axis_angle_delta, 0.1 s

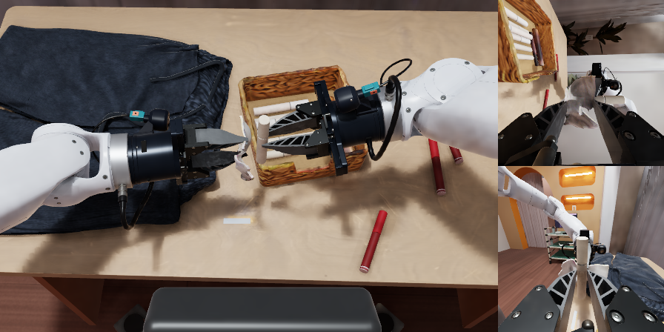R 402 -16 214, -14 98 -14, 99 14 0, 14. L 398 24 186, 14 -99 -8, 0 -8 100, 38. Camera 8 3 851, 48 1 -88, 0 -100 -1

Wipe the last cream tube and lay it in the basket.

right position: 0.1 0.1 0.2; rotation: 0.77 -0.57 -0.29 0.5; gripper: 0.0
left position: -0.1 0.0 -1.7; rotation: -1.00 0.02 0.00 1.8; gripper: 0.0
